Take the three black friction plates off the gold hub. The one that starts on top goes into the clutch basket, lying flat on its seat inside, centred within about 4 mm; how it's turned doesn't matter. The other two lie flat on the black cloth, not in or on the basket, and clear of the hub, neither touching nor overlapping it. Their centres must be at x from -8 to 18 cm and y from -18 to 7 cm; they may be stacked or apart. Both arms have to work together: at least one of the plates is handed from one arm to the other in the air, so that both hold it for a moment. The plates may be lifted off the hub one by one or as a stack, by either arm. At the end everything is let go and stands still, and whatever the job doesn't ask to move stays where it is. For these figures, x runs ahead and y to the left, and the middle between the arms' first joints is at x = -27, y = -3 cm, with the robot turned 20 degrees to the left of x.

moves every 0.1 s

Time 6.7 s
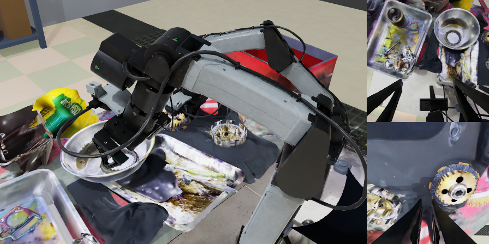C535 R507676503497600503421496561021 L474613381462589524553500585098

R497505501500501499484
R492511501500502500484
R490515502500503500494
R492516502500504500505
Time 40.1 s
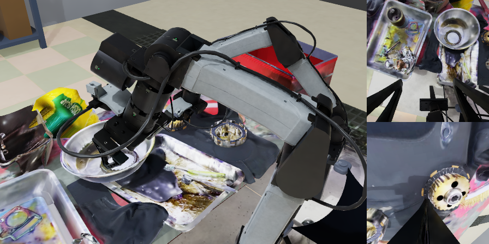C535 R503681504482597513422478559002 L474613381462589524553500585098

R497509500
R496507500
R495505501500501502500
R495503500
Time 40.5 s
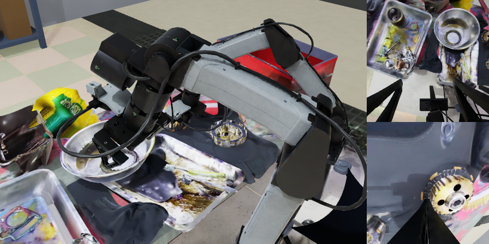C535 R502683504482597513423478560002 L474613381462589524553500585098

R497504500500500501500
R500507499
R502509499499500498500
R503511499
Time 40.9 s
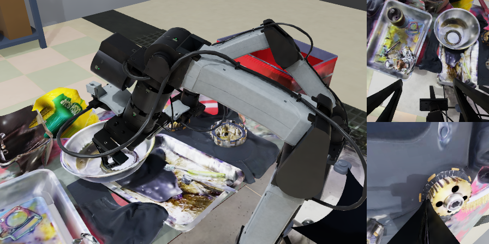C535 R501683505481597514423477560002 L474613381462589524553500585098

R503512499499500497500
R503510499
R503509499
R503510499
R503509499
R504509499
R503509499
R503510499
R503509499
R503509499
R503509499
R503509499
R503509499
R503509499
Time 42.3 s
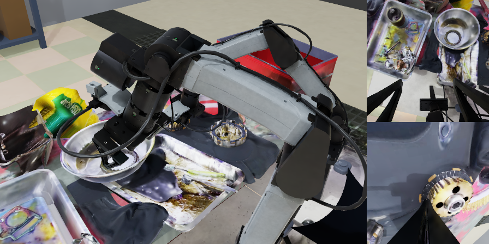C535 R501684505482597513423477560002 L474613381462589524553500585098

R503509499500500498507
R503509499500500498507
R503509499500500498506
R503509499
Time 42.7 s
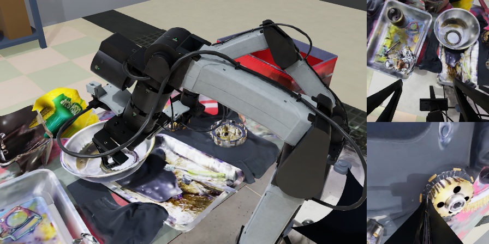C535 R501684504482597513423478560006 L474613381462589524553500585098

R503509499
R503509499
R506510499499500497510
R508510498499500496510
R508510498499500496506
R507507499
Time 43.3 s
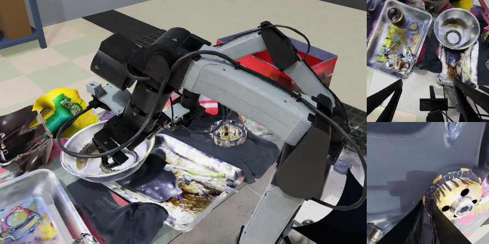C535 R502686504484598513423480560015 L474613381462589524553500585098

R506501499
R506501499
R506501499
R506501499
R506501499
R506501499
R506501499
R505501499
R505501499500500499484
R505501499500500499484
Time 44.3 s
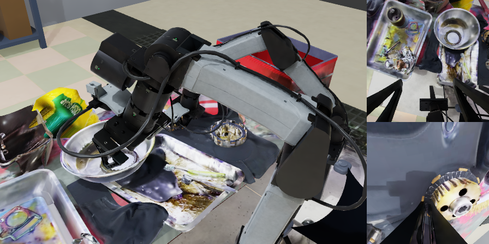C535 R502686505483598514423478560010 L474613381462589524553500585098

R506502498499499498490
R507502498499499498491
R507502498499499498491
R506495498500499499491
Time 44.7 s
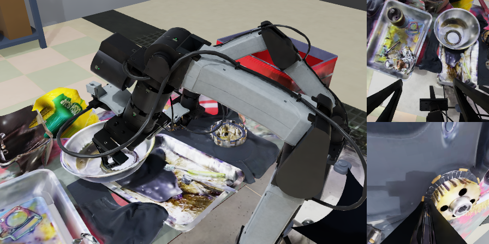C535 R502686505483598514423478560010 L474613381462589524553500585098

R506487498500499500491
R504478498500499502491
R502468499500499504491
R499457499501499507491
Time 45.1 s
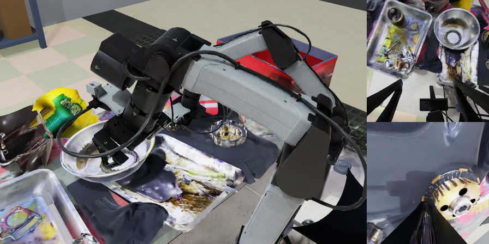C535 R503686505484598514423479560010 L474613381462589524553500585098

R496445499501499511491
R493434500502499514491
R491429500502499516491
R498434495502495513491 L509504508501501499460
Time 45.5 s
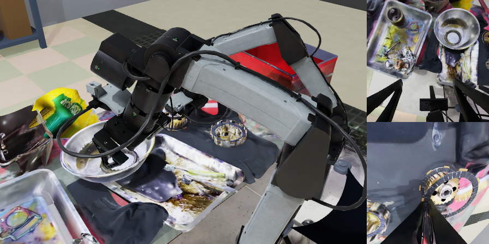C535 R503674505477596515425473560010 L474613381462589524554500584089

R506441490502490509491 L518508516502502499460
R515455484501485506491 L527513523503503498460
R520467481501482504491 L531512524503502499475
R520475479501481504491 L528510523504500500485
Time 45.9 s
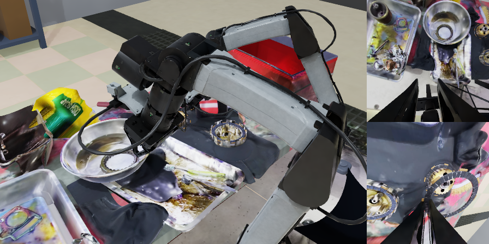C535 R510667503476596512419473553010 L483617389467590529560496580036

R516477477501480505491 L526510523504499500500
R514476475501479506491 L525512523504498500500
R510474477501479507491 L523512523504498500500
R510474477501479508491 L524512523504498500500
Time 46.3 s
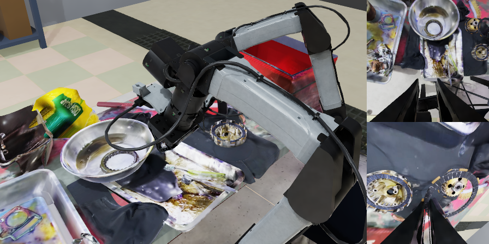C535 R518667497479597508411477539010 L494622398471590532564493577035

R511475477501478508491 L524511524505497500500
R511477477501479508491 L523510523505497500500
R511478477501479507491 L523511523505497500500
R512478477501478507491 L523511524505497500500
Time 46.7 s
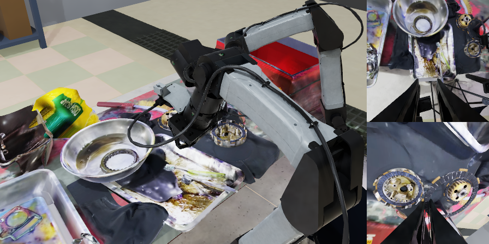C535 R526666491479598504405479523010 L504626406474590536567490573035

R512479478500479507491 L522511524505497500500
R514480477500479507491 L522511525505497499500
R514480476500479507491 L522511526505497499500
R514481476500479506491 L521511525505497500500
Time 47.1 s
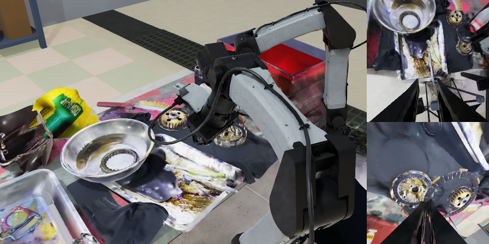C535 R533665486480598501402480506010 L514630414477589541570486570035

R514482476500479506491 L522514527504497499500
R516483477500478505491 L523515528504497499500
R518484478500479505491 L521514527504497499500
R519484477500479504491 L522514528504498500500
